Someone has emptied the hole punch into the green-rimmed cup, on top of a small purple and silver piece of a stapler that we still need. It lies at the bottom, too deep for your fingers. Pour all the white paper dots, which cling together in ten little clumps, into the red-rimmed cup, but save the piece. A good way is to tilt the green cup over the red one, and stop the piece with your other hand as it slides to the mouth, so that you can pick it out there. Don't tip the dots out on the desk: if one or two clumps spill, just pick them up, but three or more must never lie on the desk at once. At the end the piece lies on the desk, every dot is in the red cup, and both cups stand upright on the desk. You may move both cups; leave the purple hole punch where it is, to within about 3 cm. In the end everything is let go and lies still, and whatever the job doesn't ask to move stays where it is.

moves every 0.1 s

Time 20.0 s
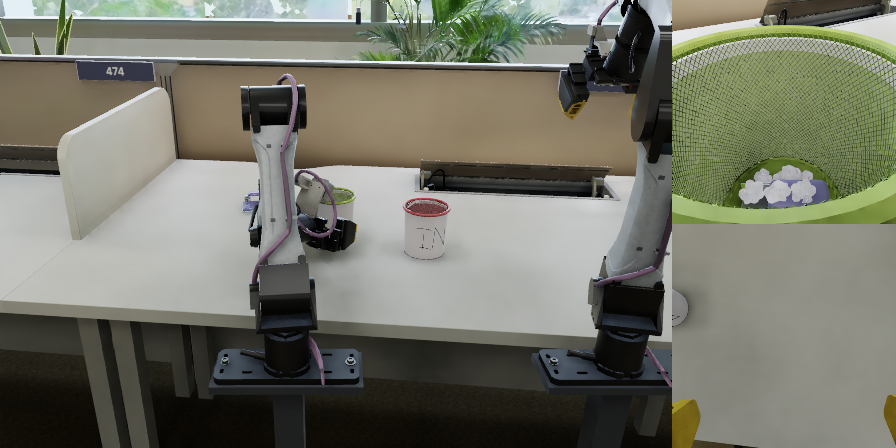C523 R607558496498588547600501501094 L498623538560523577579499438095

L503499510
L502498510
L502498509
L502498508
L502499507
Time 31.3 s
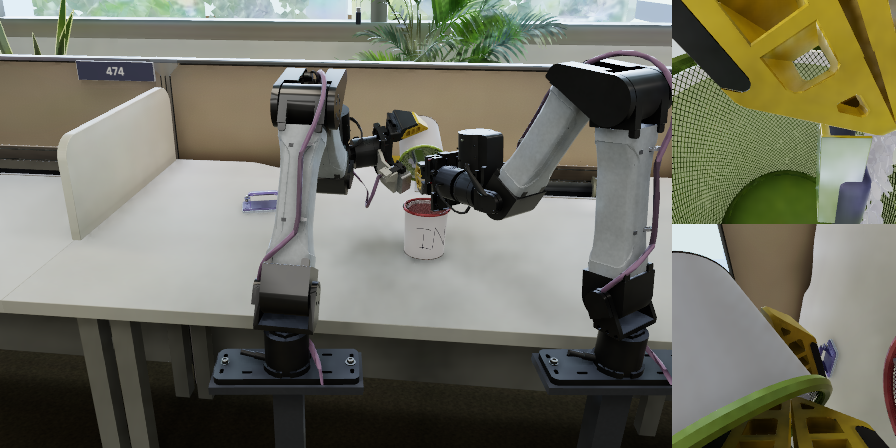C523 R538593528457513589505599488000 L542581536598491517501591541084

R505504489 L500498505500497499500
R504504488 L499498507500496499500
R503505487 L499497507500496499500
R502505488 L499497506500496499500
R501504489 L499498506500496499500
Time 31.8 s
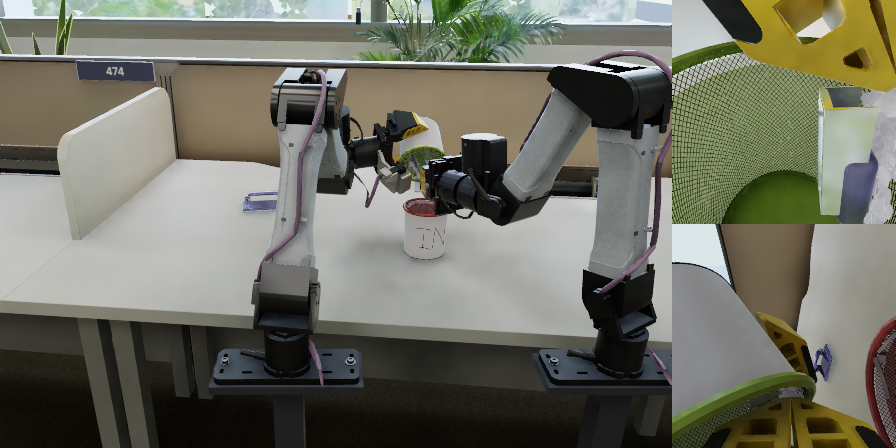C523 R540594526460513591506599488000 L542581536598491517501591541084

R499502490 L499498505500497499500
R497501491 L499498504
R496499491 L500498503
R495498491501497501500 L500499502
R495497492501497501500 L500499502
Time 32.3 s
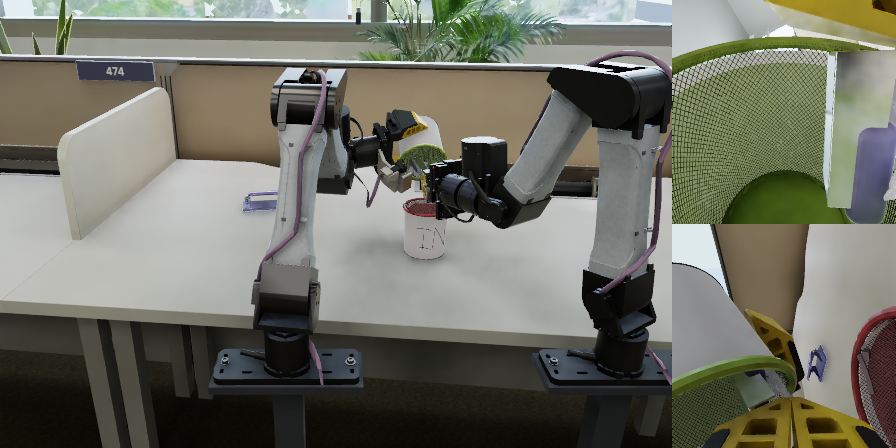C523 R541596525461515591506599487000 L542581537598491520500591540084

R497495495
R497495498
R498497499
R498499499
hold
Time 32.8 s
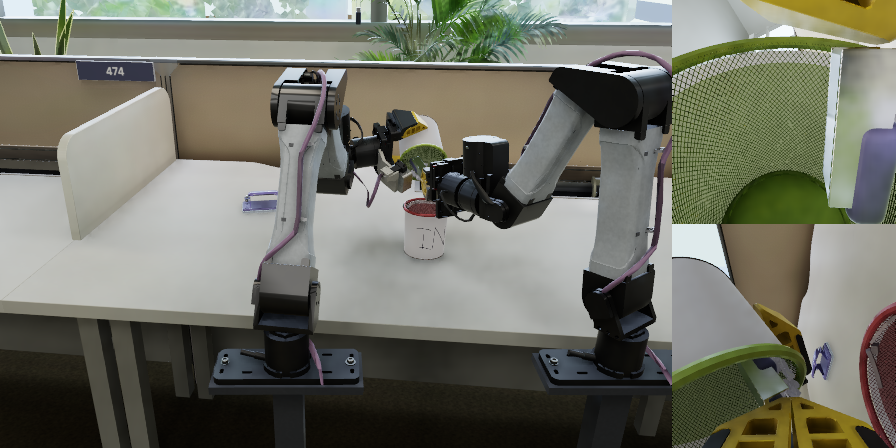C523 R540594524460513591505599489000 L542581537598491520500591540084

hold
hold
hold
hold
hold
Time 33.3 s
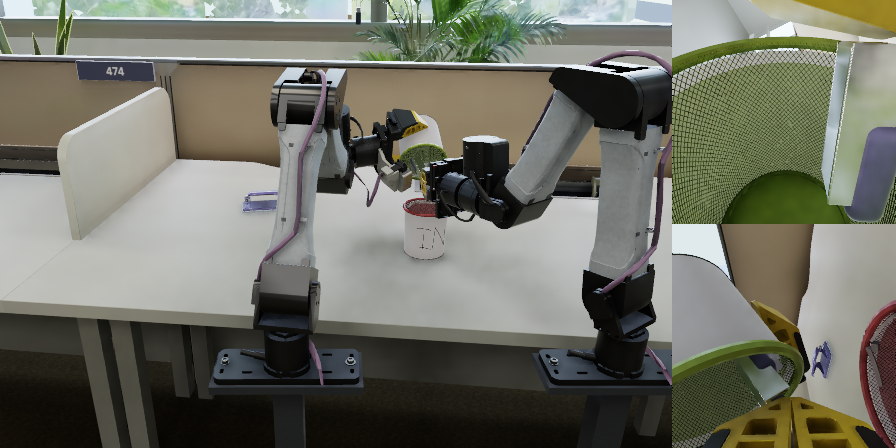C523 R540594524460513591505599489000 L542580537598491520500591541084

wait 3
L500501500
L500500501501499500500
L500500502
L499501503500498500500
L499501504499497500500
L499502505497497500500
L499504507492496499500
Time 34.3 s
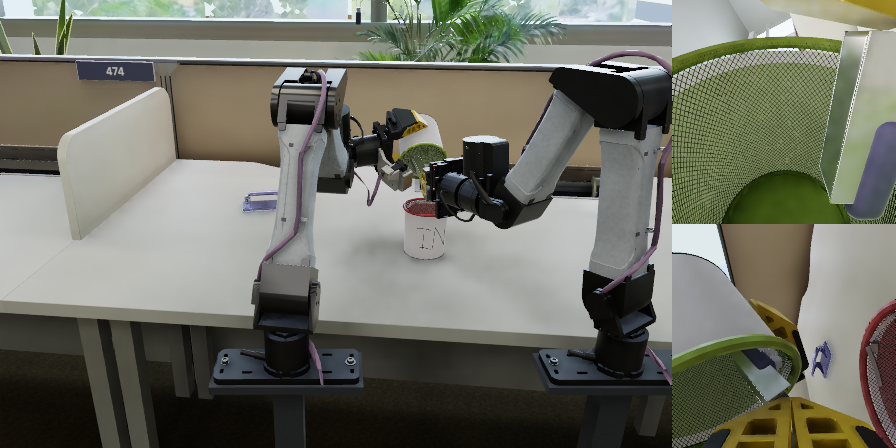C523 R540594524460513591505599489000 L542580538597490521500591541084

L498506508487496498500
L498508510482496498500
L497510511479495497500
L497512512477495497500
L497512513476494497500
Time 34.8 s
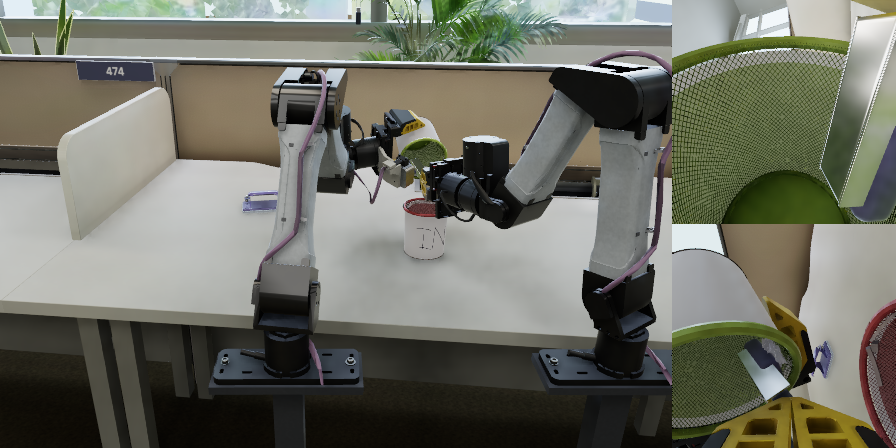C523 R540594524460513591505599489000 L542582541596492527502597524084

L497511510481495497500
R500499500 L497510510482495497500
R500499499 L497510509483495498500
R500498499 L497510508484496498500
R501496498500499500540 L498510507486496498500
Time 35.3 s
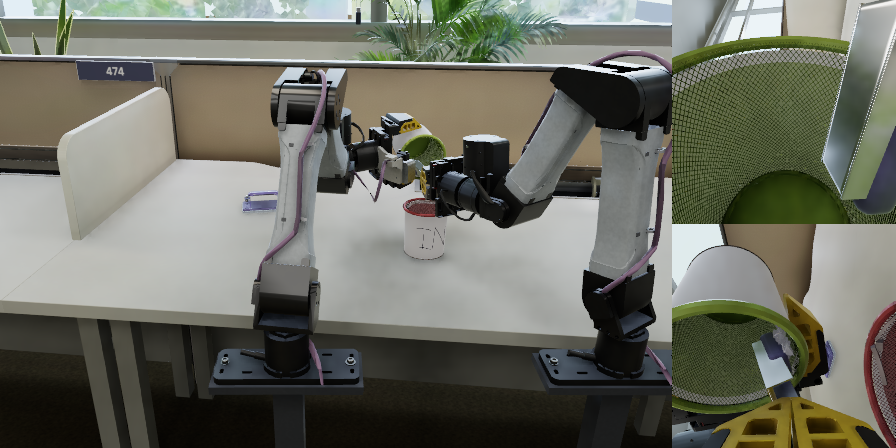C523 R540593524459512591505599489007 L541585544594495533504600505084

R501495498499499499540 L498508506488497498500
R502497498499499499535 L498506504491498499500
R502499499498499499511 L499506502493499500500
R502502500498499499506 L499505502495499500500
R502505500 L499503501496499500500
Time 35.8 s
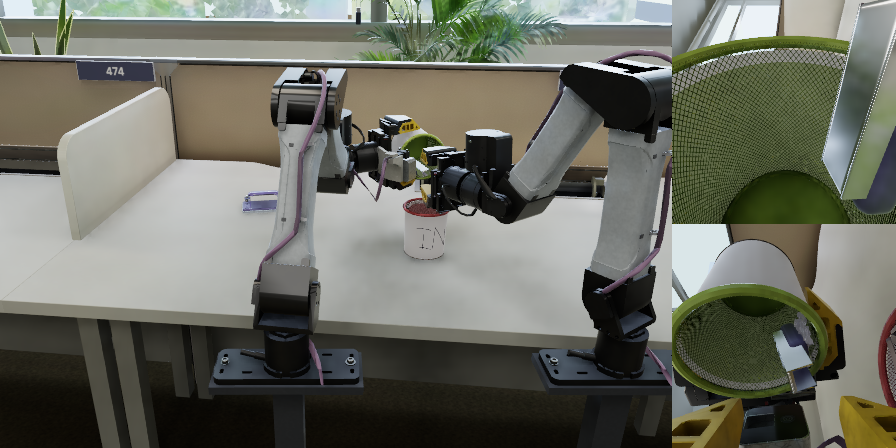C523 R540591523458511590504599490049 L541586545593496535505600498084

R501504500 L499502501
R501504501 L499502500
R502504501
R502503501
R501502501
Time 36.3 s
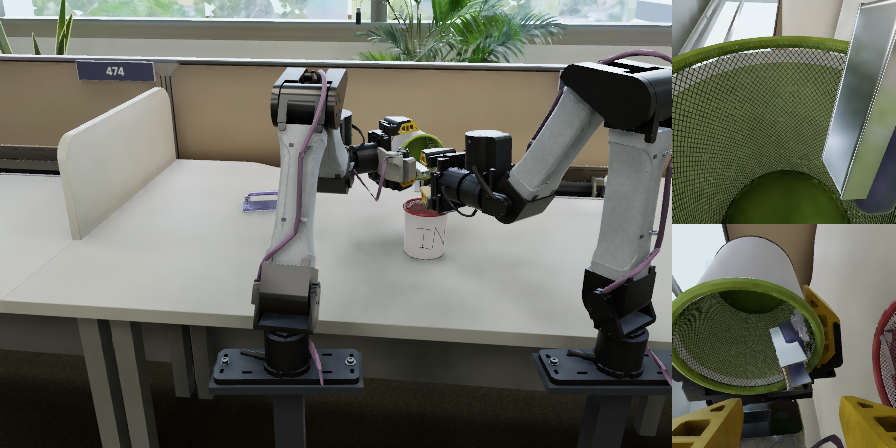C523 R540591522457512589505599489049 L541587545593497536505600496084

R502501501
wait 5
L500499499
L500500498501501500500
L502500495501504500500
L503500491501506500500
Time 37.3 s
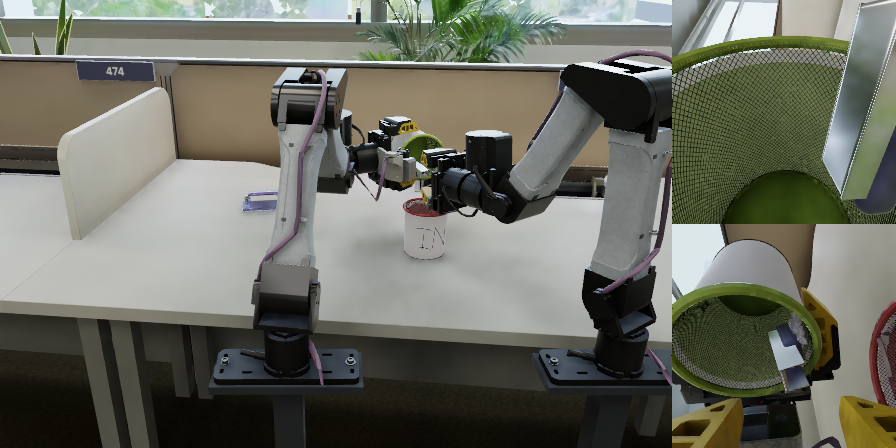C523 R540592523457513590505599488049 L541587545593497536505600495084

L502500492501505500500
L503500490501506500500
L503500489501507500500
L503499488501508500500
L503499488501508500500
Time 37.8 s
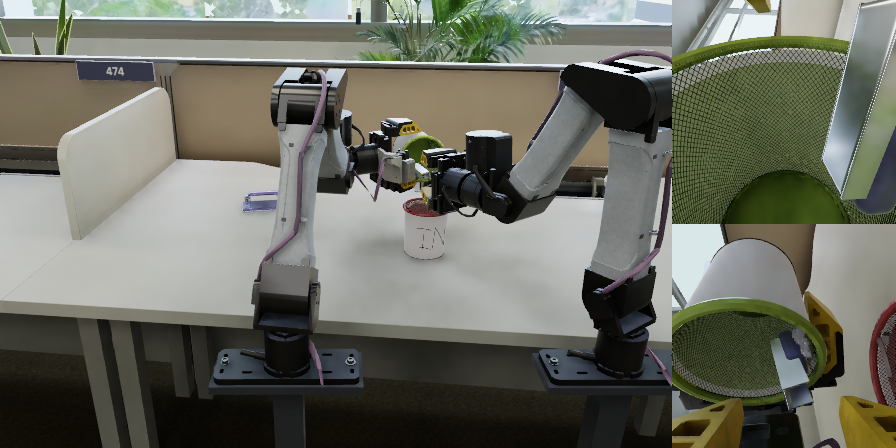C523 R540592523458513590505599488049 L541587542595497531505600494084

L503499489501507500500
R500499500500500500495 L502499492502506500500
R500499500500500500495 L501498494502504500500
R500499500500500500490 L501498495502503500500
R500500500500500500490 L501499496
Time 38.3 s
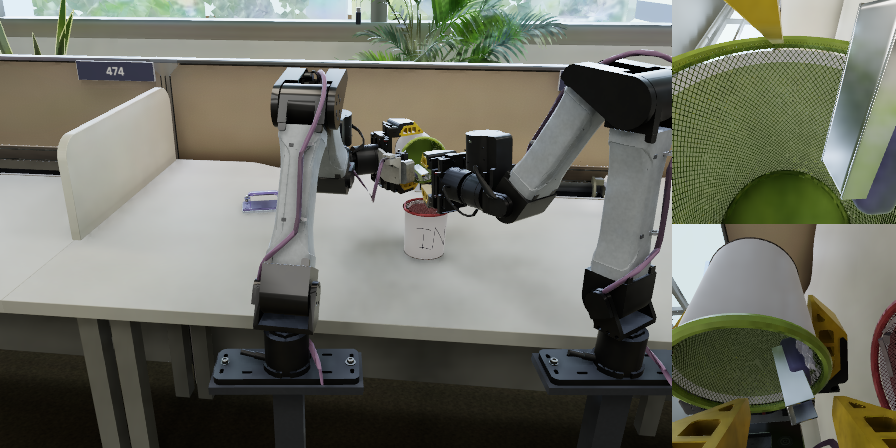C523 R540591523457513590505599489040 L542587541596497527504600494084

R500500500500500499490 L501499497
R499500500500500499490 L500499497
R500500500500500499490 L500499498
R499500500500500500490
R499500500500500500490
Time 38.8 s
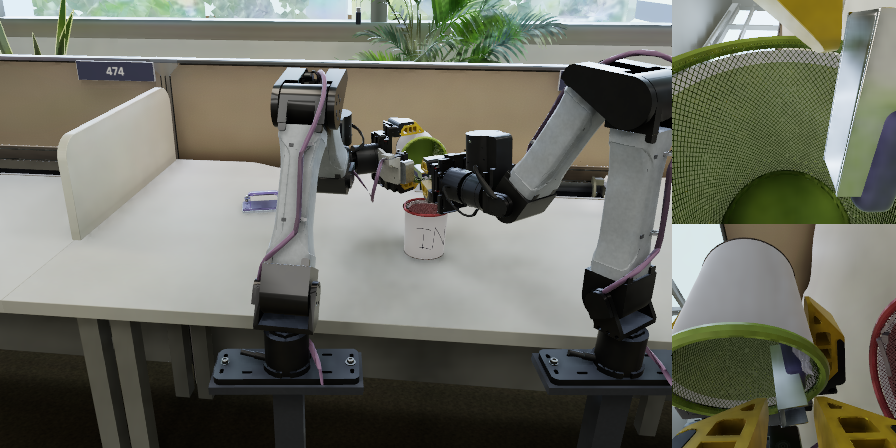C523 R540592523458513590505599488021 L542586540597497525504600496084

R499500500500500500490
R499500500500500500490
R499500500500500500492
R499500500500500500495
R499500500500500500495
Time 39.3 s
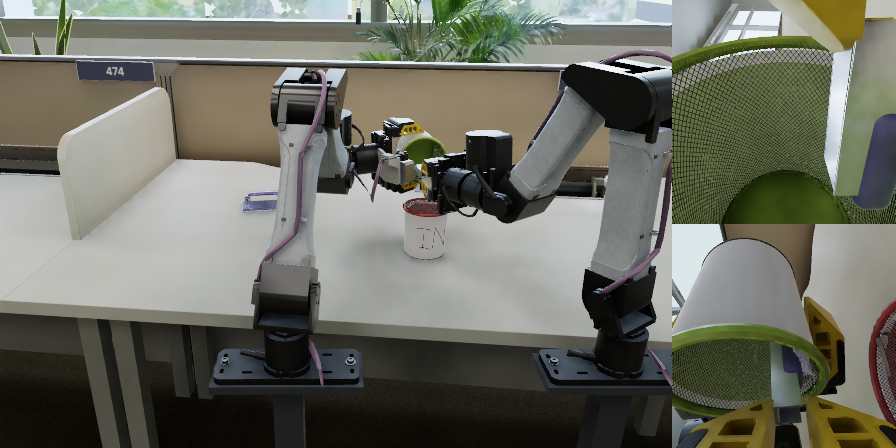C523 R540592523458513590506599488016 L542586540597497525504600496084

R500500500500500500505
R500499501
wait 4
R500498499
R500497497
R500495491
R501492485
R501492474
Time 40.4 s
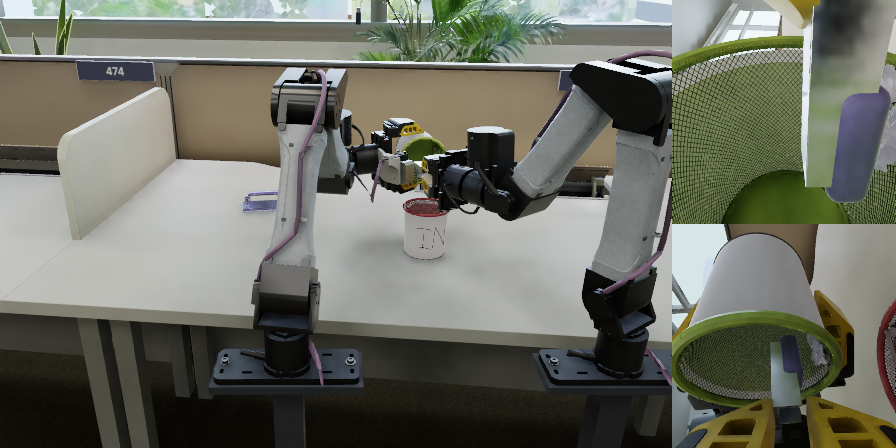C523 R540589520457512589505599489016 L542587540597497525504600496084

R503495466
R505499461 L500500500501500501500
R508500460499503498500 L500500501502500501500
R513503467500503494500 L500500501505499502500
R518506475501502490500 L500500501508499502500
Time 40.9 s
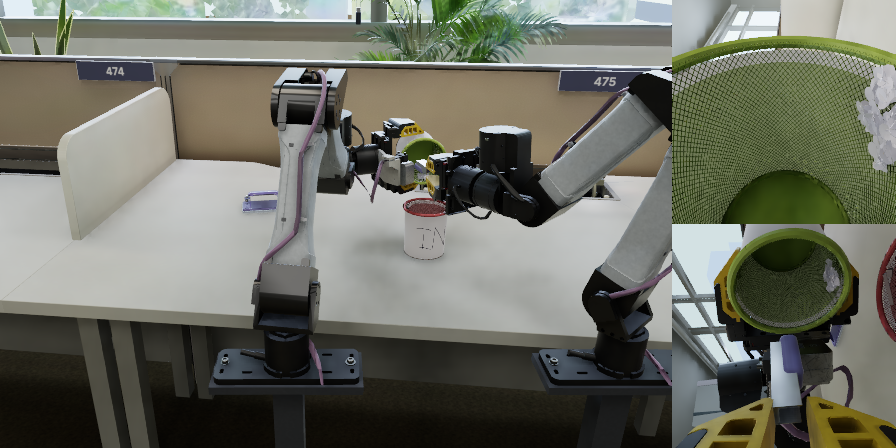C523 R540584505454510588505600492016 L542587540597497525503600498084

R525510487503501483500 L500500502511498503500
R527514494504499478500 L500499502512498503500
R527516499505498474500 L499499502513498504500
R525518500506495472500 L499499502514498504500
R520520499506493471500 L500499501514499503500
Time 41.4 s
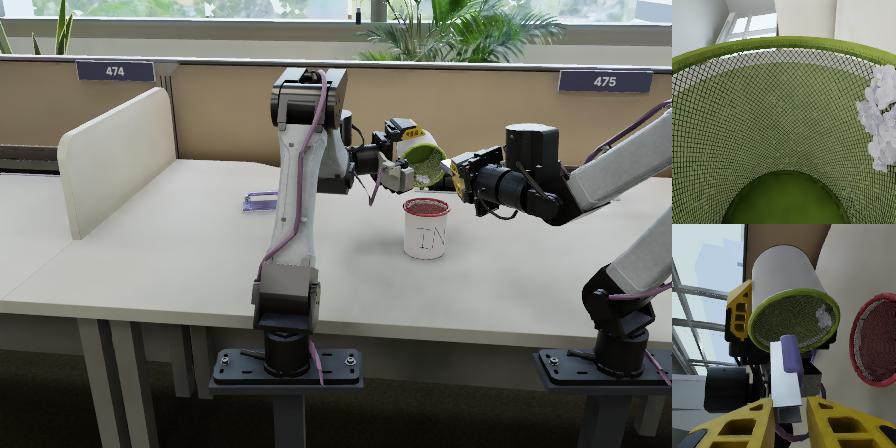C523 R552584503458513590527596499016 L542587540597497525499599512084

R518521499507492470500 L500498500514500503500
R515521499507491470500 L500497498514501503500
R515520499507491471500 L501496496515502503500
R515520499508490471500 L502495495515503502500
R514521500508490472500 L502494494516503502500
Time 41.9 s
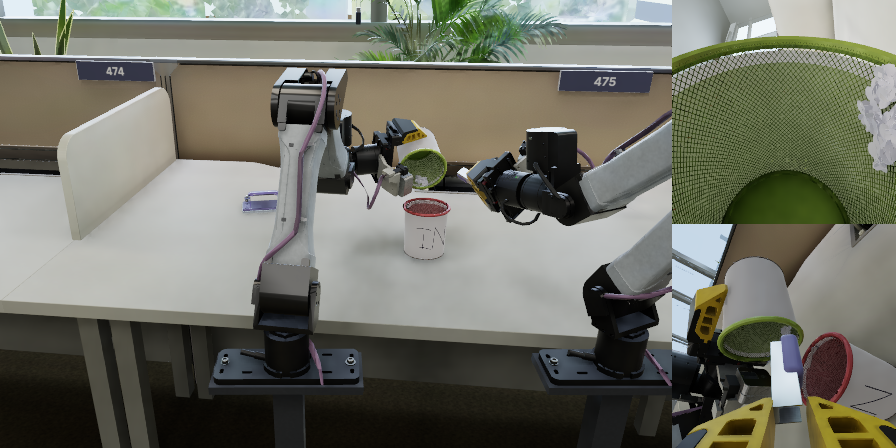C523 R560589505458519589557582509016 L542587539597497524496596526084

R513524500508490472500 L501493493516504502500
R512524501508490472500 L501494493516504502500
R512527503509490472500 L501495493513504502500
R513526504510491472500 L501495494511503501500
R513525505511490473500 L501496496508502501500
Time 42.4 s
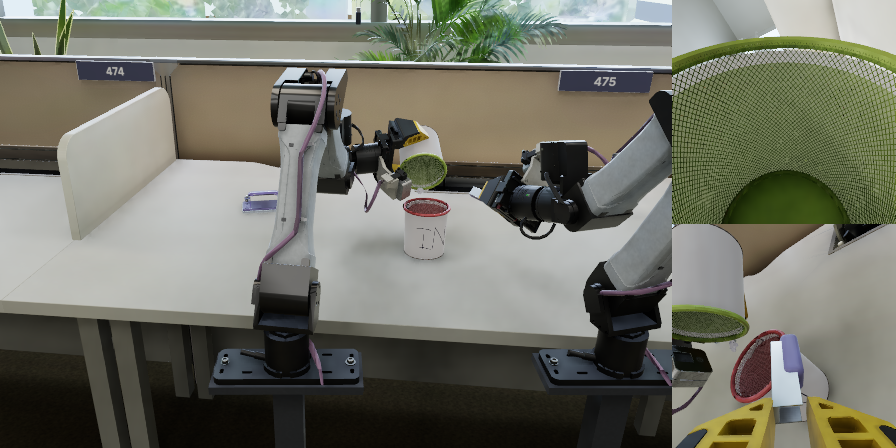C523 R567599507458528586579559519016 L543586537598497520495592539084

R512522506512490473500 L501496497506501500500
R512520508514490474500 L500497498504501500500
R511521508514490474500 L500497499503501500500
R511521509514490475500 L500497499
R509517509514491478500 L500497499
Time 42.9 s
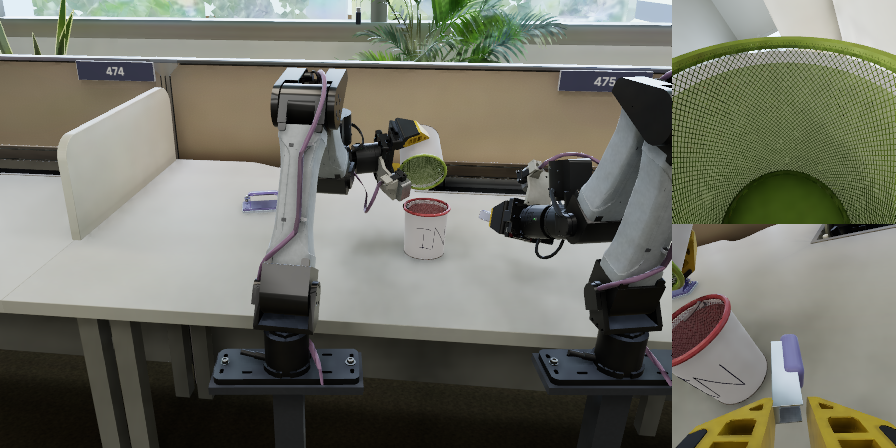C523 R574611510459535584590531531016 L543586537598496519496591541084

R507512508514492481500 L500497500
R505508506513493484500 L500497500
R504505505511494487500 L500498500
R504504504509495490500
R504504503508496491500
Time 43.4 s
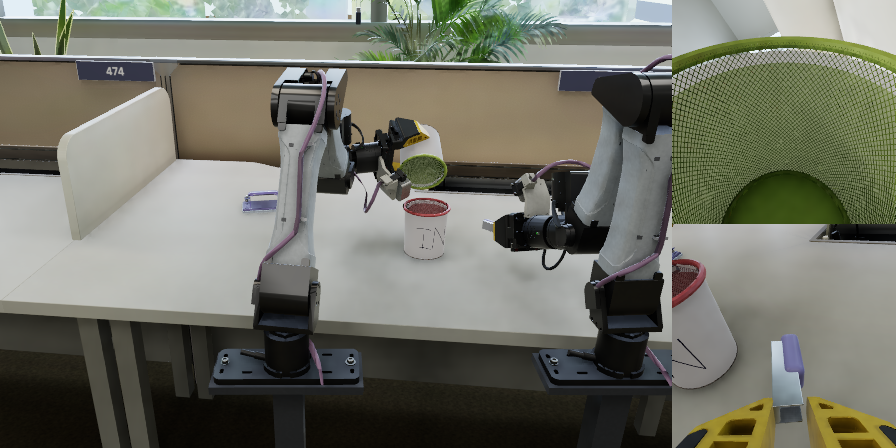C523 R576616512460535585592512538016 L543585537598496518496590542084

R503505502507497493500
R501503501506497495500
R502503501505497495500
R503504501504497495500
R503505501504498495500
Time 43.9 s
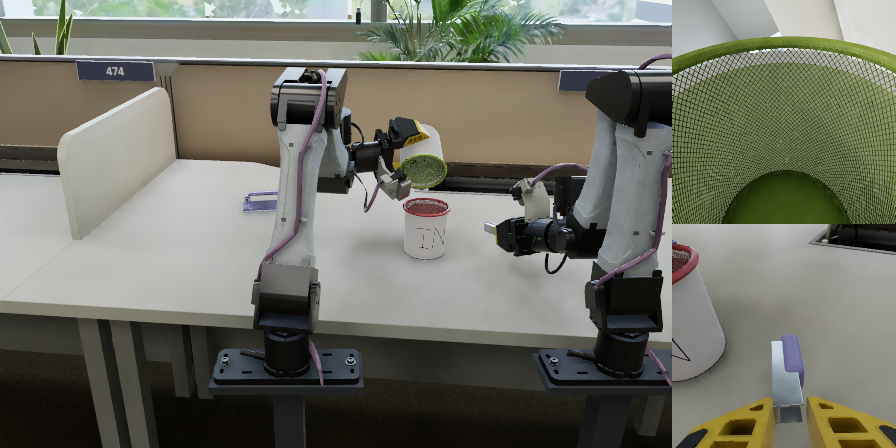C523 R577618513460534585591504541016 L543585537598496518496590543084

R501504500503498497500
R500501500503499498500
hold
hold
hold
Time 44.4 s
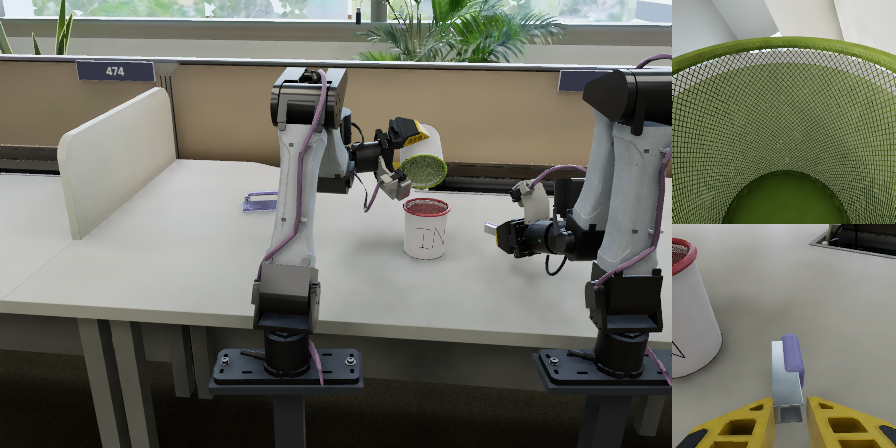C523 R578618514460533586591501542016 L543585537598496518496590543084

hold
R500502498
R500501498
hold
hold
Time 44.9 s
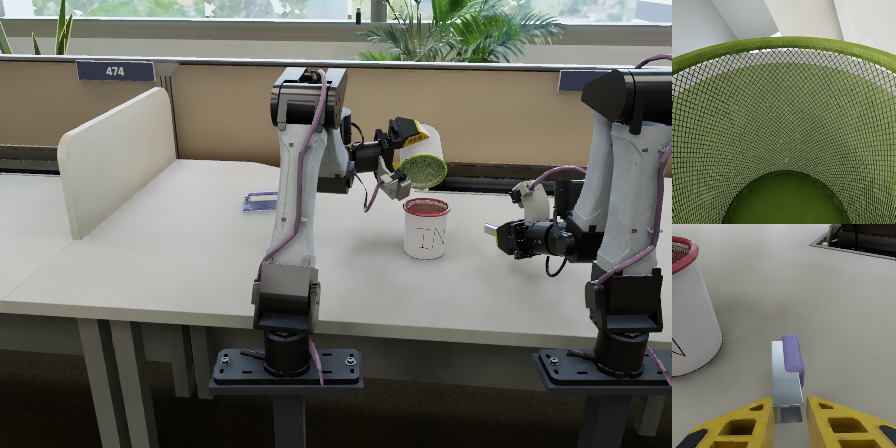C523 R578618514460532586591500542016 L543585537598496518496590543084

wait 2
R500503500 L499499502498499500500
R500506500 L497497504496497500500
R500512500 L493495508490495500500
R500516500 L489494511485492499500
R500514501 L486496515478489499500
R500510502 L482500519474487499500
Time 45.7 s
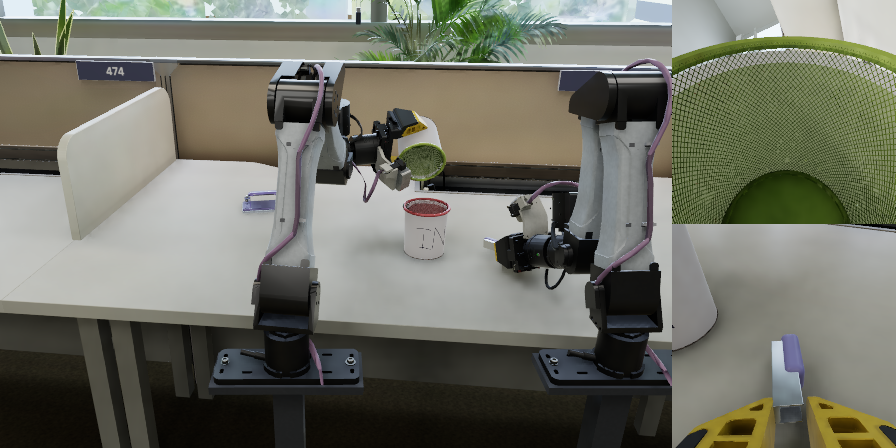C523 R578626513460536584591502542016 L541581538597497523495594534084

R500501504504500500500 L481505520470487498500
R500497504504500500500 L482509520468487497500
R500494504504500500500 L483511520467487496500
R500496503 L484512519467488496500
R500499502501500500534 L484511518468488495500
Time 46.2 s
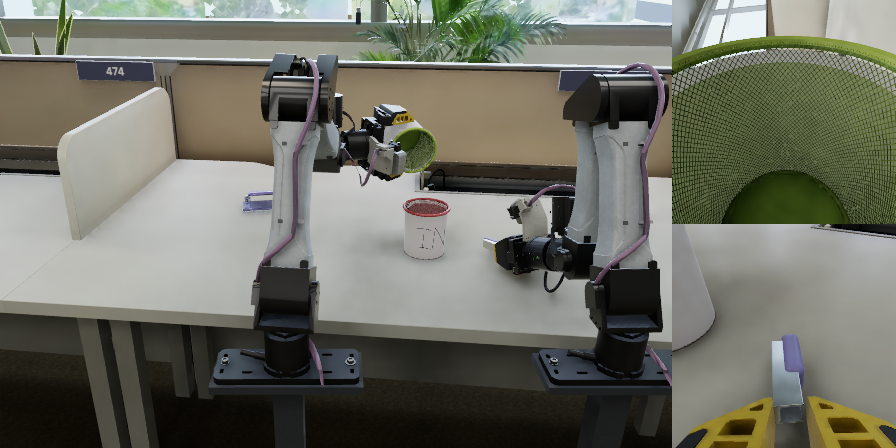C523 R578626513460533585591501542022 L536581544593504535495600502084

R500500501501500500534 L483511517469488494500
R500500501500500500521 L484512515469489494500
L484513515469489493500
R501497498 L484514514469489492500
R502494496 L484515514469489492500
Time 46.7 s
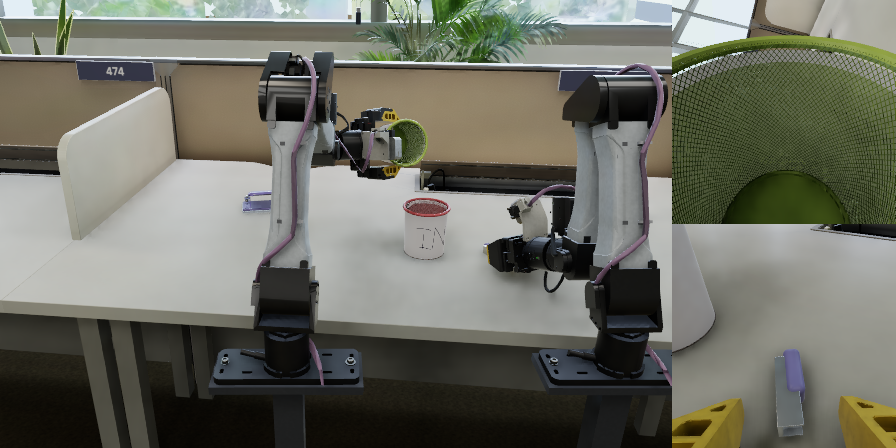C523 R578626513460532586591501542048 L531584548589511544504595469084

R503486491 L484517513470490491500
R504479486498499499500 L485517514470490490500
R500471486493499497540 L486521513470490490500
R495469487487499496540 L486525513470491490500
R494487488484500496527 L489525511476493492500
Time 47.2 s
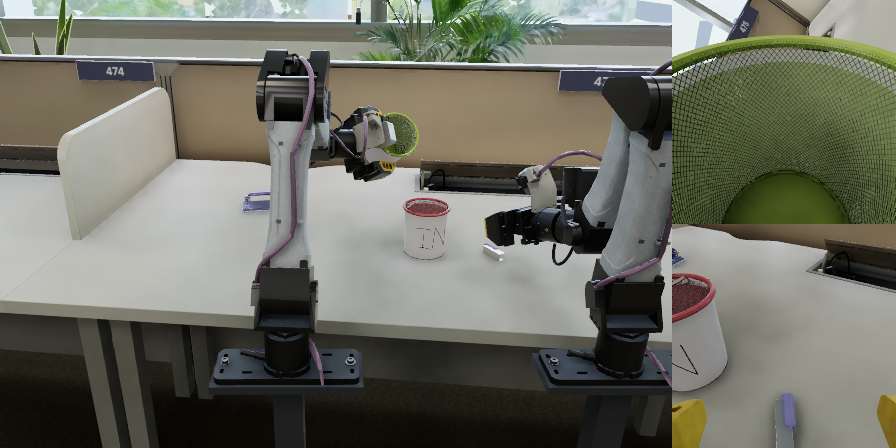C523 R578606512460526588590496543089 L527585552586515549518581444084

R490499491476501495506 L489529510477493492500
R488510492469502493500 L490533510477493492500
R487501494471502492500 L490534510477494492500
R485488496476503491500 L489535511477494492500
R484490495475504490500 L489534511477493491500
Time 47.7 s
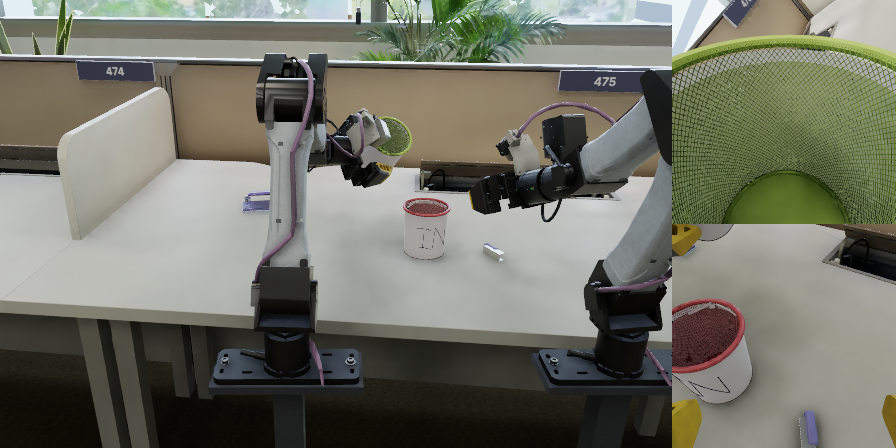C523 R570597514460545580589498545093 L524590554584517551529566430084

R483492493476504490500 L489532510478493492500
R482490495478505491500 L490533509478494491500
R480493497478506492500 L491533509479494491500
R478494497479506492500 L491534509479494491500
R476490498481506492500 L492537508478493489500
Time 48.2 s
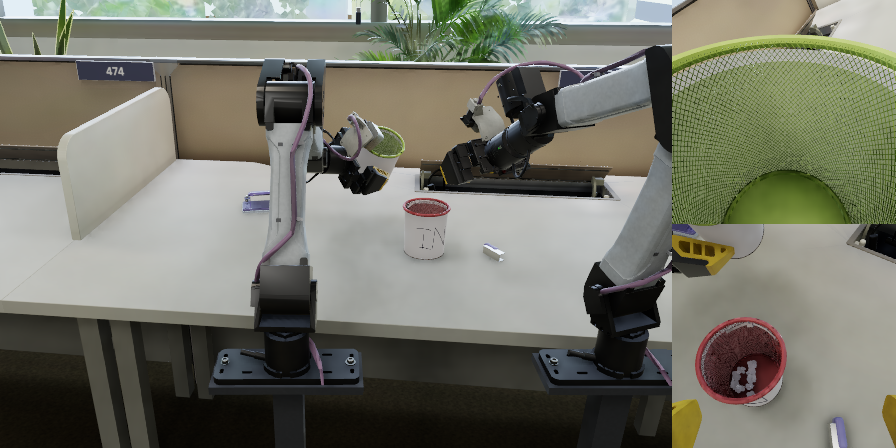C523 R558588517464563569588499547093 L522597556583520552539546420084

R476486499483506492500 L493537507478493488500
R483490497486506493500 L494532506482494490500
R490495495488506494500 L495535504481493489500
R496499493489505495500 L495538503479493488500
R500501494491505496500 L495545502478492487500
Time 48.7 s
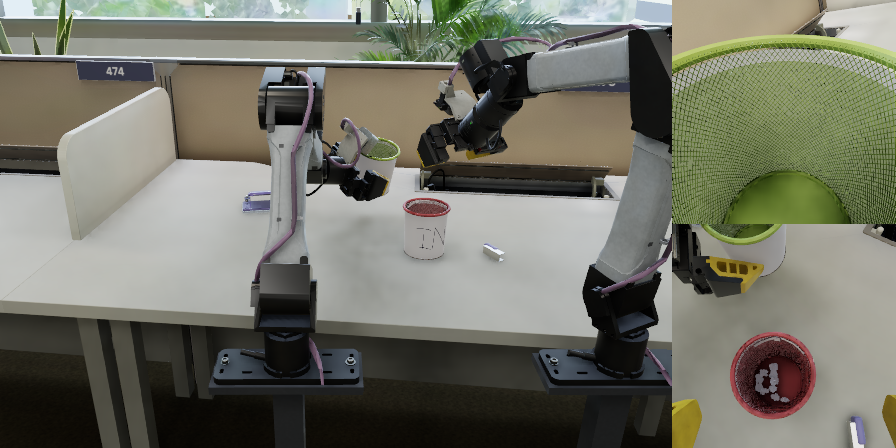C523 R549583519469572561589500545093 L521603558582520554549523416084

R501500494494504497500 L496553500477493486500
R503501493496503497500 L496554499481494489500
R503501494497503498500 L496551498485495492500
R502499496498502498500 L496542498491496495500
R502498496499502499500 L496536498495497497500
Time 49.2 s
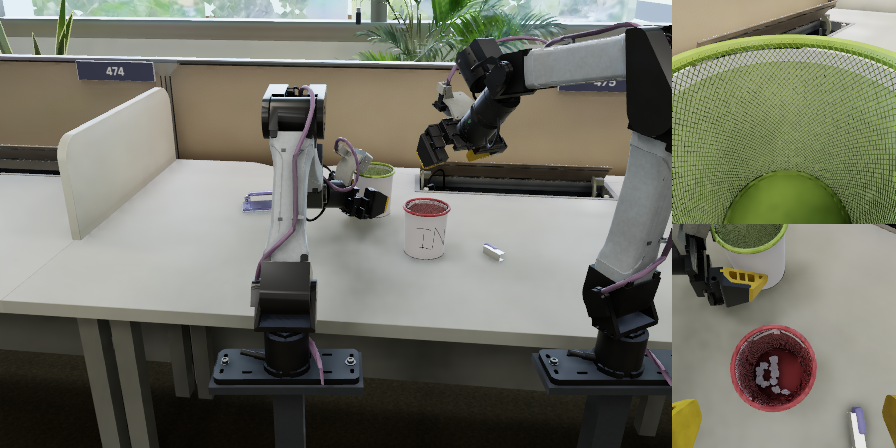C523 R550584518471575559590500544093 L521616559581521554555502417084

R501497497 L497530498497498498500
R501498498 L497527497497499499500
R501497499 L497523496497499500500
R500497500 L497521496497499500500
R500497500 L497521496497499500514
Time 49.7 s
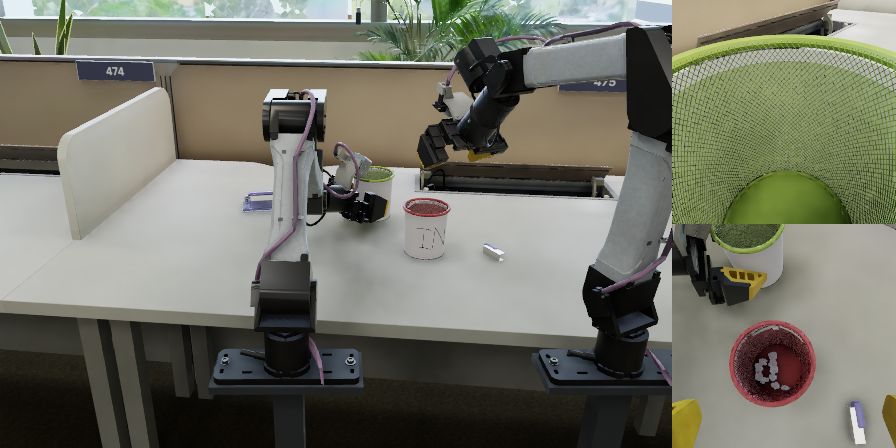C523 R550584517472576559590500543093 L521618559581520555556502417085

R500497500 L497521496497499500512
R500498500 L497521496496499500509
R500498500 L497518496496499500500
R500498500 L497510498497499500500
R500498500 L498503499
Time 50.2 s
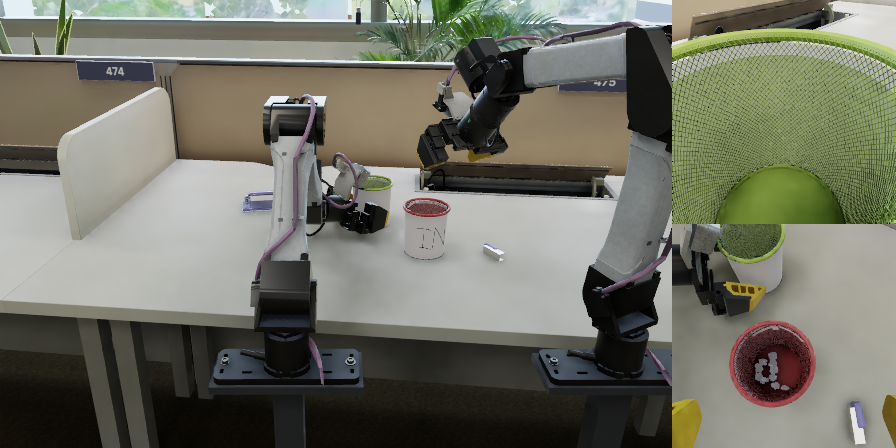C523 R550584517472576559590500543093 L520623558581522555556499417094

R500498500
R500498500
L499498500
L498497500
L492494497500500501500
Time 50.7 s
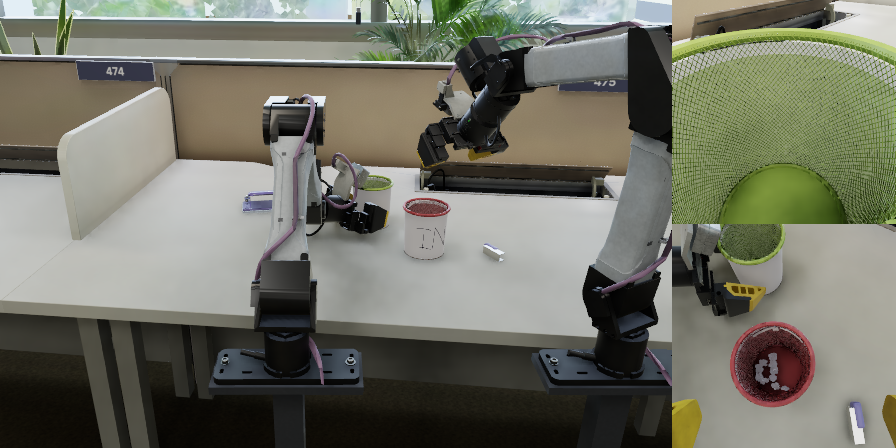C523 R550583517472576559590500543093 L520623558580522555557499418094

L487491494499500502500
L480483488497501505500
L477472484496502507500
L477458480495503511500
L479455476493503514500
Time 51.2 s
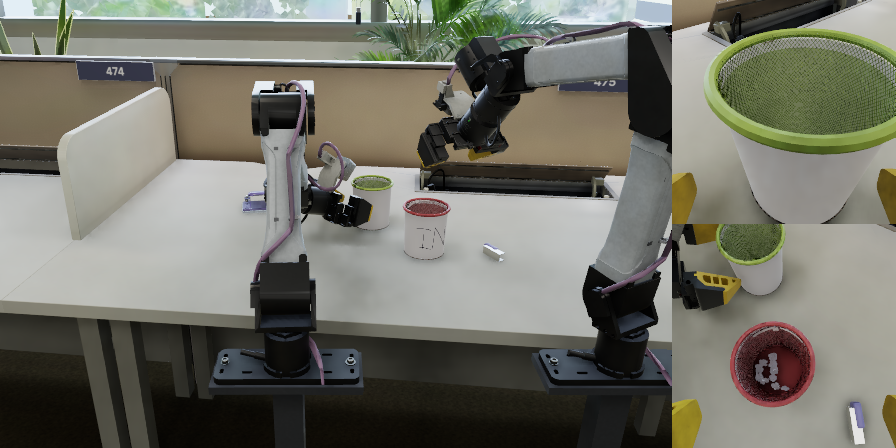C523 R550583517472576559590500543093 L510618555576531557560499420094

L488470477492504512500
L491475476488501512500
L491475476486498514500
L492477479488497512500
L493463480490493512500
